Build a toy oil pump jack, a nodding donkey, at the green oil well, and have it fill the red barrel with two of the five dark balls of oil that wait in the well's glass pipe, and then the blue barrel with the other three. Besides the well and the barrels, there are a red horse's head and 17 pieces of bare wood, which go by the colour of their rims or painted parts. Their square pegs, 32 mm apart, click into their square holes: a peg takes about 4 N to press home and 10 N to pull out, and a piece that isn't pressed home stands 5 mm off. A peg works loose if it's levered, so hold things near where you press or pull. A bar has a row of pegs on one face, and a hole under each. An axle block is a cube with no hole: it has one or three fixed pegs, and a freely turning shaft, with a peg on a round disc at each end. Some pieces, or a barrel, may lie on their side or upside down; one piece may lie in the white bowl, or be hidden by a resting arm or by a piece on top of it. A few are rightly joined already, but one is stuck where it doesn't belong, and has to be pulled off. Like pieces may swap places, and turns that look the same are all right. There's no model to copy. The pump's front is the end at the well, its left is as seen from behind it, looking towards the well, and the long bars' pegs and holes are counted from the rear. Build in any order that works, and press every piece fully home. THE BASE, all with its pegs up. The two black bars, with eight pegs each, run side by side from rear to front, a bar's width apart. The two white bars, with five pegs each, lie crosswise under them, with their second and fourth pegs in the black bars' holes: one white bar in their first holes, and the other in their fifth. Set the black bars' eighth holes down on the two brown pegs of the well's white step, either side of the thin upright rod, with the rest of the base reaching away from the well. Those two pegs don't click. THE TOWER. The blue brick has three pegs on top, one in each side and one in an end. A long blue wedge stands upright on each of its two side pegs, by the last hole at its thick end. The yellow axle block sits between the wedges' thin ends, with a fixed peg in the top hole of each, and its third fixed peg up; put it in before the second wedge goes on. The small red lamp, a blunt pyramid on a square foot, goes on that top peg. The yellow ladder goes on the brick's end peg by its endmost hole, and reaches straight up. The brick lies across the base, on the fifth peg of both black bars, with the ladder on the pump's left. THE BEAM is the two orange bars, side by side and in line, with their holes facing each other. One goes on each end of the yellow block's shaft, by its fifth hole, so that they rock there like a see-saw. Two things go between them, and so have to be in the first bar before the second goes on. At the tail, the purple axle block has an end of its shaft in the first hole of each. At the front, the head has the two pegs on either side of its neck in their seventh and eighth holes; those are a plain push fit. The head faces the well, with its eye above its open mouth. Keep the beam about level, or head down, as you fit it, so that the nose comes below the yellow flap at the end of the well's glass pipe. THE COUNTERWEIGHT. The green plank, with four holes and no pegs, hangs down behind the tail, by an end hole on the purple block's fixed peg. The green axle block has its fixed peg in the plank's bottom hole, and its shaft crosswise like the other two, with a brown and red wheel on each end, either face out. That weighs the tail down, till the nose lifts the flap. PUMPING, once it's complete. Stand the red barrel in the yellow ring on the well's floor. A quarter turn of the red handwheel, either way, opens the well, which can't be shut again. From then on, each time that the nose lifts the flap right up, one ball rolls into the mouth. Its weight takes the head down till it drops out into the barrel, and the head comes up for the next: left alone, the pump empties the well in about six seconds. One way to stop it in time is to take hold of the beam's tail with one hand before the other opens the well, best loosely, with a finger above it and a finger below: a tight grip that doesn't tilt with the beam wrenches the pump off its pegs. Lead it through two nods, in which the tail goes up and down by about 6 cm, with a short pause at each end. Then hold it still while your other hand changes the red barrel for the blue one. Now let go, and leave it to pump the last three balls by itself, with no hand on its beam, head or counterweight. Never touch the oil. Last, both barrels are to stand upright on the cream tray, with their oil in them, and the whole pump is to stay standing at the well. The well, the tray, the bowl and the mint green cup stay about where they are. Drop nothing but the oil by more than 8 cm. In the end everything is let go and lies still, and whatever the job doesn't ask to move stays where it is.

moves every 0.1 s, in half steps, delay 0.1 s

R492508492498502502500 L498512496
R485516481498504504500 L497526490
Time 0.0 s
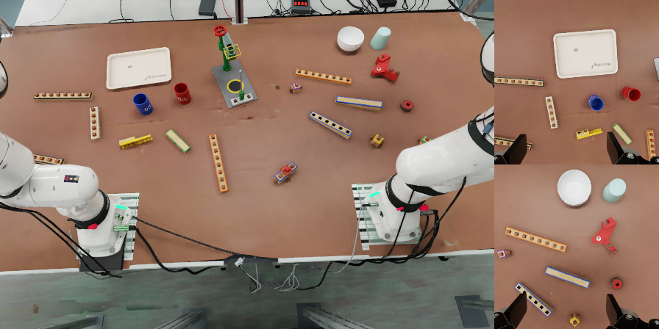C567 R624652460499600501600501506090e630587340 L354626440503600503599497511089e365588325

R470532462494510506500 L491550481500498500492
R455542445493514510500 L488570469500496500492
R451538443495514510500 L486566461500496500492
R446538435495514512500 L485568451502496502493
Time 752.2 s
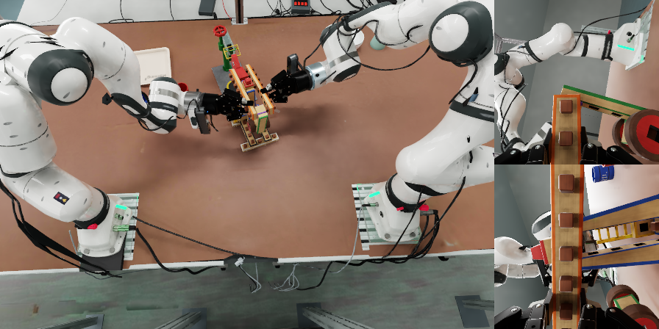C567 R510700401408502461510598482032e621605372 L503698387599491485506598481032e395603347

R530496506
R534496508
R537496510
R539496512
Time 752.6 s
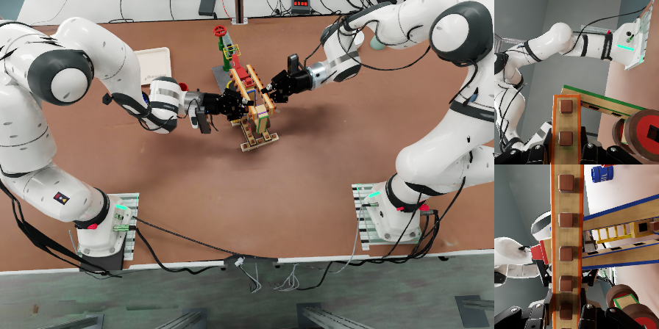C567 R510700401408502461510598482032e621604372 L504698387599492485505598481032e395603347

R545496515 L498498498
R549496517 L498498498
R551496519 L498498498
R549494521 L498498498
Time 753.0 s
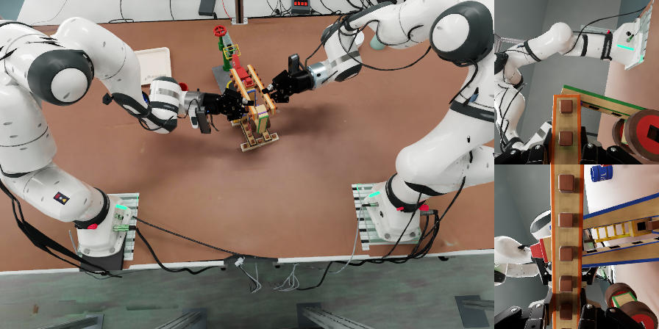C567 R511701401408503461510598482032e621604372 L504698387599492485505598481032e395603347

R547494519 L498498498
R543494517 L496498498
R539494514 L496498498
R537496514 L496498498
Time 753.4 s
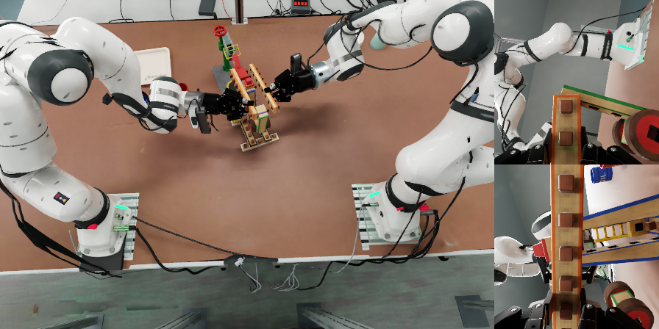C567 R513701402408502461510598482032e622604372 L504698387599492485505598481032e395603347

R535496512 L496498498
R531496514 L496498498
R519496509 L498498498
R508498504
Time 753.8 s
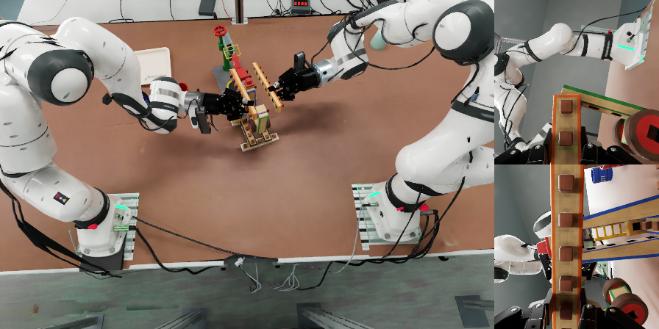C567 R517700404408502461510598482032e623604372 L504698387599492485505598480032e395603347

hold
R494500496
R494500496
R494500496
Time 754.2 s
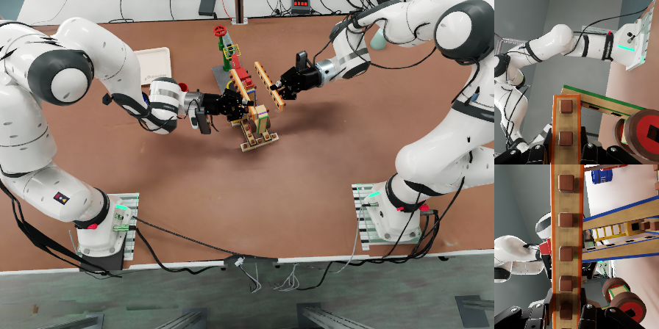C567 R518700404408502461510598482032e624604372 L504698386598491485506598480032e395603347

R494500496
R494500498
hold
hold
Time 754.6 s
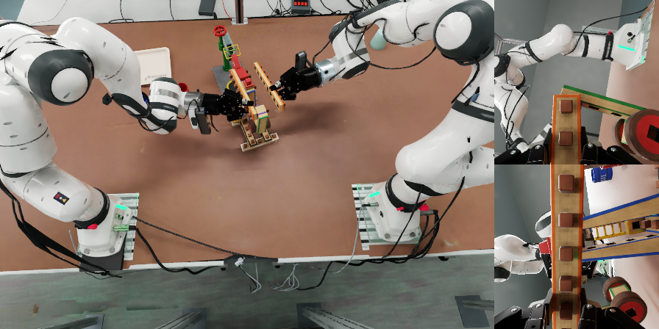C567 R518700404408502460510598482032e623604372 L504698387598491485506598481032e395603347

hold
R500502504
R500502504
R500502504
R500502504
R500502504
R500502504
R500492504
R500482506
R499460510
R497440512
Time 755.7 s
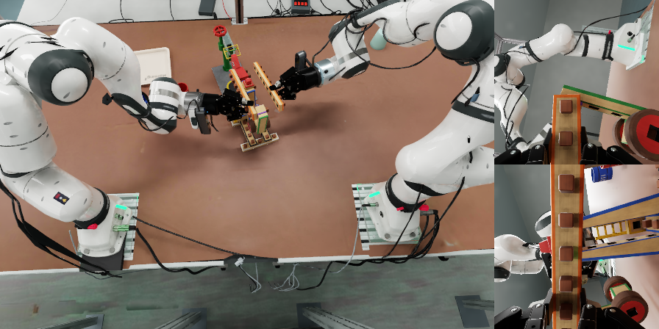C567 R518699404408502460510598482032e623603371 L503698387598491485506598481032e395603347

R495434512
R493432510
R494448506
R496466506498502506490
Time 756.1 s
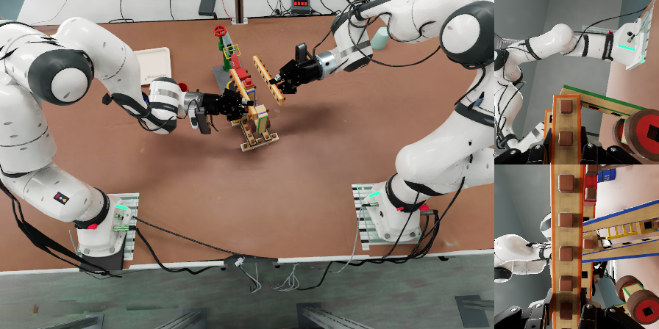C567 R517692405409505459513598483032e623600367 L503698387598491485506598481032e395603347

R498480504498502508490
R500488504496502508490
R500490504496502508490
R500490504496502508490
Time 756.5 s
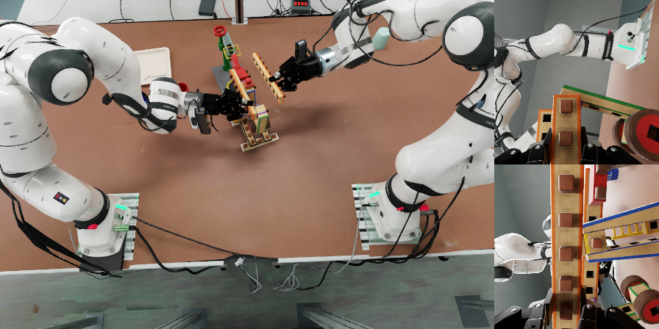C567 R517690405409505459513598484032e623599365 L503698387598491485506598481032e395603347

R500492506496504508490
R500496506498504506490
hold
hold
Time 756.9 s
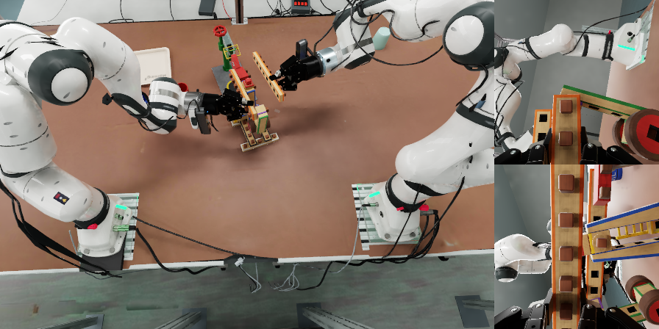C567 R517688406408503460511598482032e623599365 L503698387598491485506598481032e395603347

R496504500
R496504500
R498504500
hold
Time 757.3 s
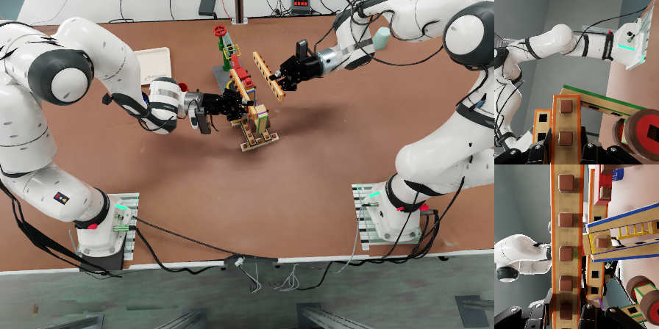C567 R517688405408502460510598482032e623599365 L503698387598491485506598481032e395603347

hold
hold
hold
hold
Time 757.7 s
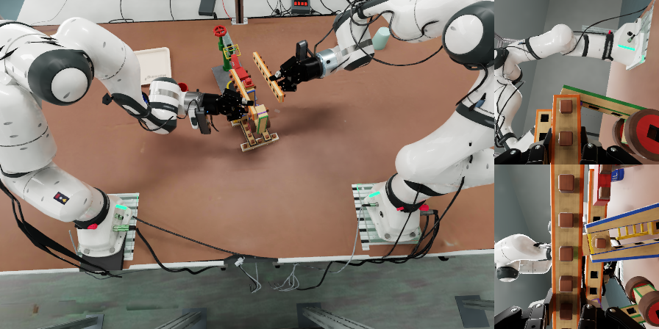C567 R517689405408502460509598482032e624599366 L503698387598491485506598481032e395603347

hold
R500504502500498500490
R500512500
R502526498498494500490
R504540498498492500490
R504548496498490500490
R506552496500488500490
R508548496500488498490
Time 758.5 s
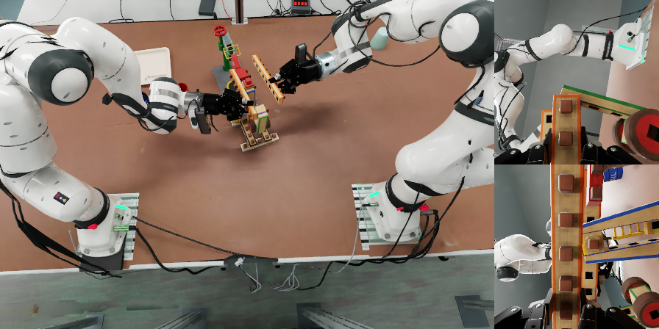C567 R517692405408500460508598481032e624602369 L503698387598491485506598481032e395603347

R508542496502488498490
R508536494502488498490
R506532492502488496490
R501526490502488496490
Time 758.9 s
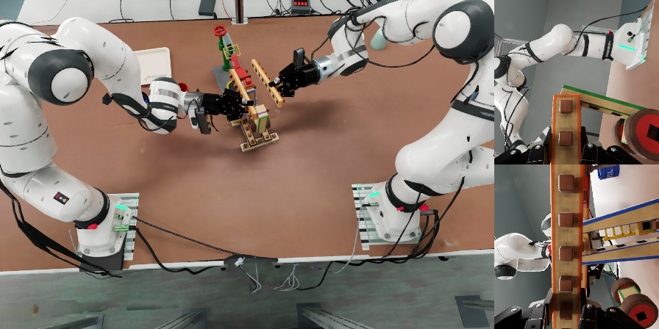C567 R517697405409498458508598480032e624605374 L503698387598491485506598481032e395603347

R497520488502490496490
R495516488504490496490
R495514486504490496490
R497514486504492496490
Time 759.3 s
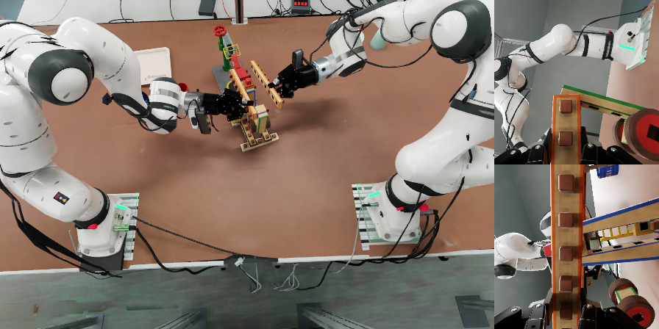C567 R516698405410498457507598480032e624607375 L504698387598491485506598481032e395603347

R499514488504492494490
R501514488502492494490
R501514490502492494490
R501514490502492494490
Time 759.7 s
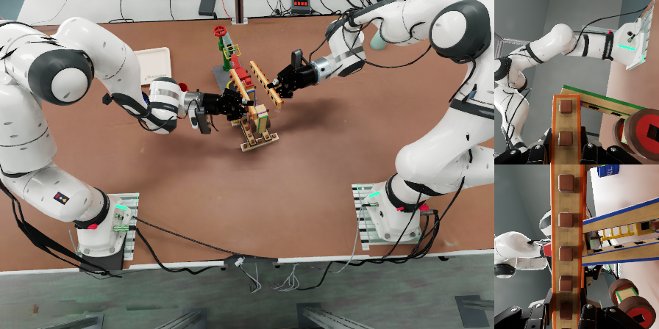C567 R516698405410498456507598480032e623607375 L504698387598491485506598481032e395603347

R500514492502494494490
R500512496502496496490
R502508500
R502506502
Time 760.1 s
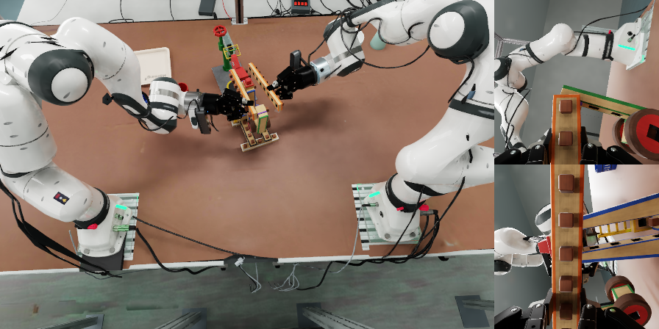C567 R516700403411500454509598482032e623607375 L504698387598491485506598481032e395603347

R502502502
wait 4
R498500500
hold
R496498498
R496498498
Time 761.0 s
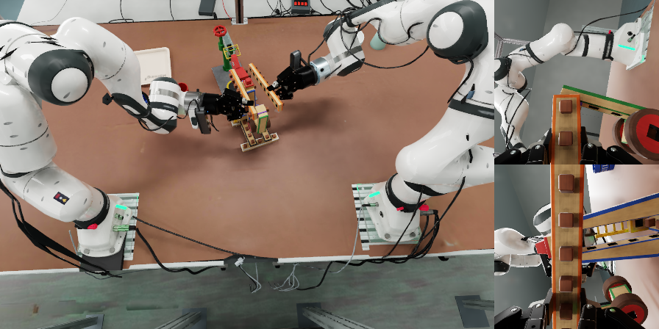C567 R516700404411501454510598482032e622607376 L504698387598491485506598481032e395603347

R494498498
R494498498
R494498498
R492498498
R492498500
R492498500
R492496500
R492496502
R492496502
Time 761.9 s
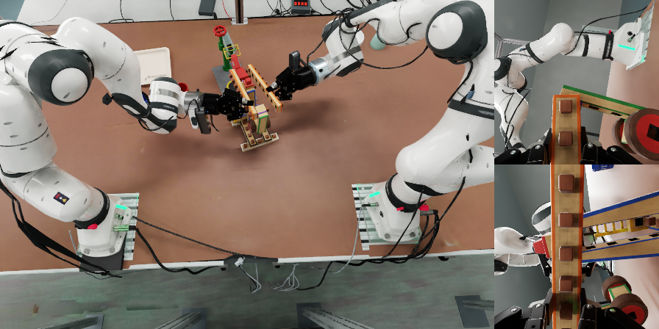C567 R515701403412501453510598482032e622607376 L504698387598491485506598481032e395603347

R492496502
R492496502
R492498502
R492498502
R492498502
R492496502
R490496501
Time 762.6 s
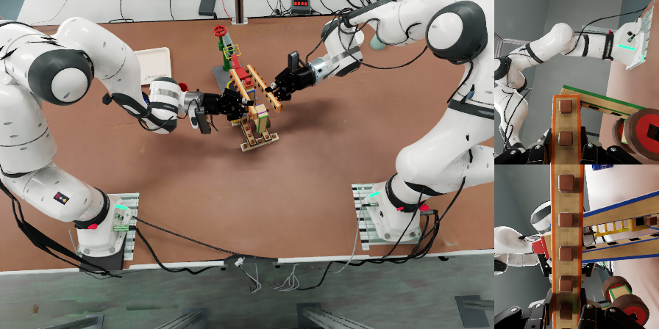C567 R514701402412501453511598483032e622607375 L504698387598491485506598481032e395603347

R490496503
R490496503
R492496504
R492496504
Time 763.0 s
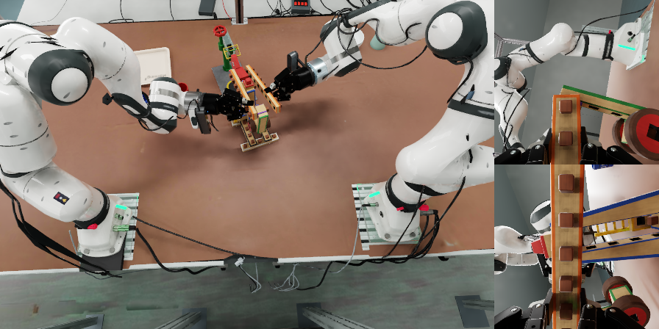C567 R514700402412501452511598483032e621607375 L504698387598491485506598481032e395603347

R490496503
R490496503
R490498501
R490498501
R488498501
R488498501
R488498501
R488498501
R490498501
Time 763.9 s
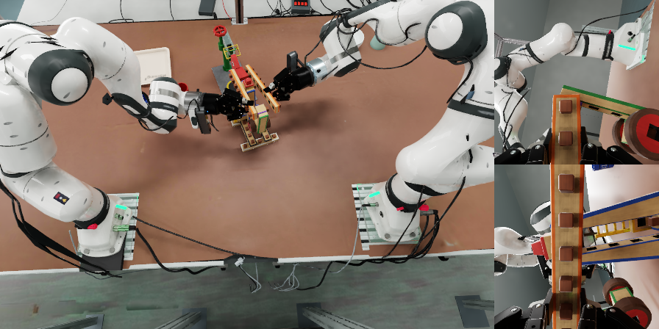C567 R513700402412501453511598483032e621607375 L504698387598491485506598481032e395603347

R492498500
R496498500
hold
R504500502
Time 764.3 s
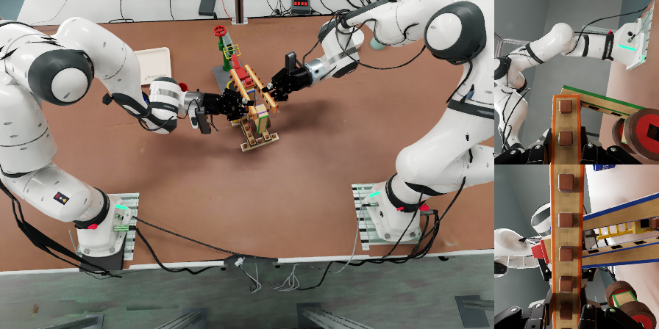C567 R511700402411501454510598482032e621608376 L504698387598491485506598481032e395603347

R504500502
R504500502
R504500502
R504500502
R504500502
R504500502
R504500502
R504500502
R504500502
R504500502
hold
R502498498
R502498498
R502498496
R502498496500498500490
R502498494
R502496494
R502496494
R502496494500496500490
R504496492
R504498494
R504498494
R504498492
R504498494
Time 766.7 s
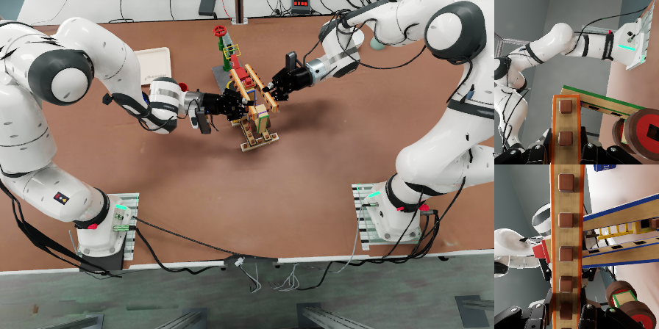C567 R512700402411500454510598482032e621608376 L504698387598491485506598481032e395603347

R502498496
hold
hold
hold
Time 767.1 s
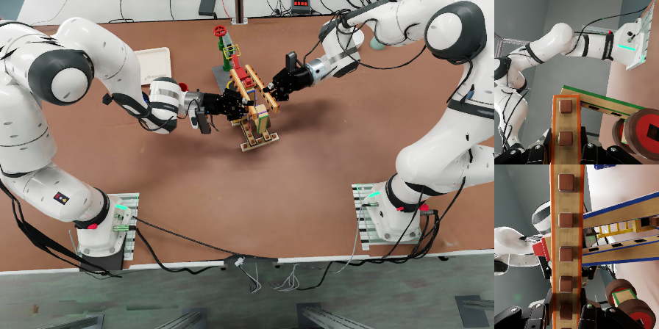C567 R512700402412500453510598482032e621608376 L504698387598491485506598481032e395603347

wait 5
R498498498
hold
R496500498
R496500498
R496500498
R494500498
R494500498
R494500498
R492500496500502500490
R492500496
R492500496
R492502498502504500490
R492502498
R492502500502506500490
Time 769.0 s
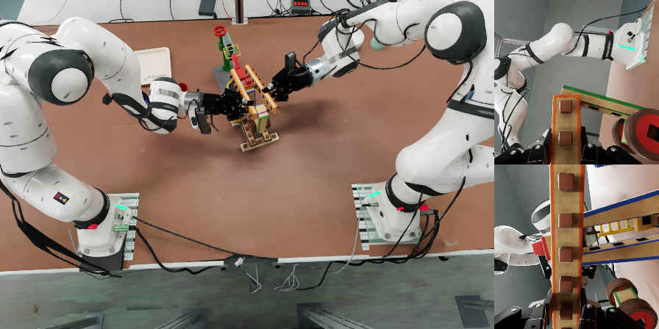C567 R511700401412500452510598482032e621608376 L504698387598491485506598481032e395603347

R494502500500506500490
R498502500502506500490
R498502500
hold
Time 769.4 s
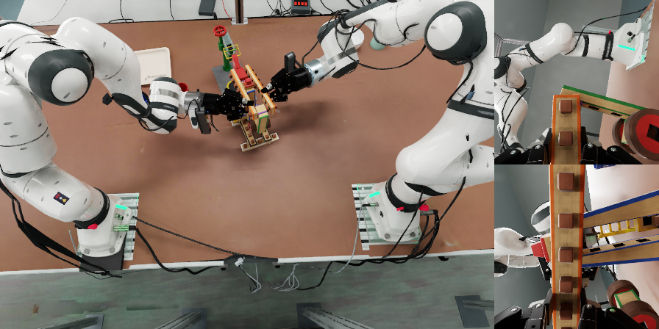C567 R510700401412500453510598481032e620607375 L504698387598491485506598481032e395603347

R498502500502506500490
hold
hold
R500500502
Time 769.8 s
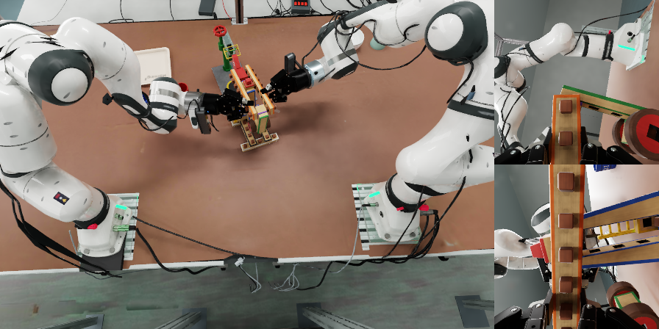C567 R510700401411501455510598482032e620607375 L504698387598491485506598481032e395603347

hold
R500500502500504500490
R498500500
hold
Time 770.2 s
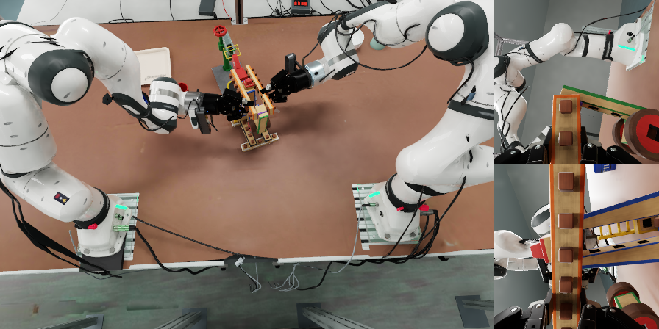C567 R510700400410501456510598482032e620606374 L504698387598491485506598481032e395603347

hold
R498500500500502498490
hold
hold
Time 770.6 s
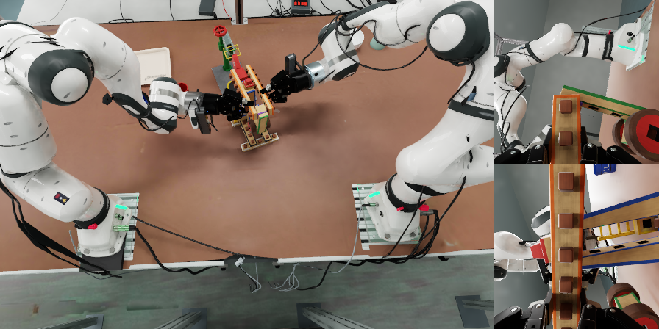C567 R510700400410501457510598482032e620606374 L504698387598491485506598481032e395603347

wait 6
R496500500
R494500500500498500490 L502500502
R492500498500496500490 L504500502
R490500497 L506500502
R488500495500494502490 L508500504
R486500495500492502490 L510500505
R484500495500490502490 L512500505
R482500493498488502490 L514500507
R482500493498490504490 L514500507
R482500495498490506490 L514500507
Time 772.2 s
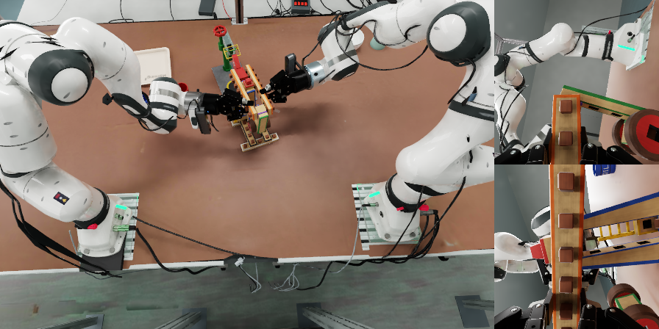C567 R509700400409502458510598482032e620605373 L504698387598491485506598481032e395603347

R482500495498490506490 L514500507
R484500495498490508490 L514500507
R484500495498490506490 L514500507
R484500495498490506490 L514500507
R484500495498490504490 L514500507
R486500493498492502490 L514498505
R488498493498492500490 L514498503
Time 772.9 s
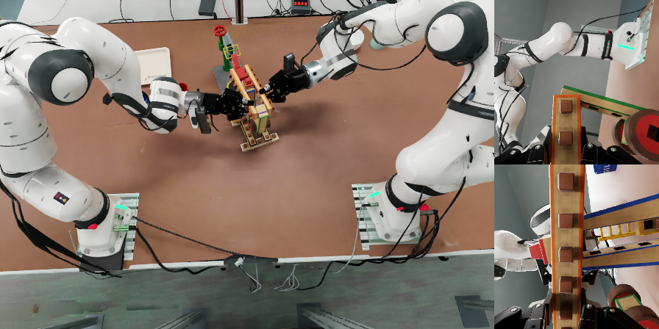C567 R509700400410501456510598483032e620606374 L504698387599492485506598481032e395603347

R488498493498494498490 L512498503
R488498493498494498490 L512498505
R488498493498494496490 L512498505
R488498493498494498490 L512498503
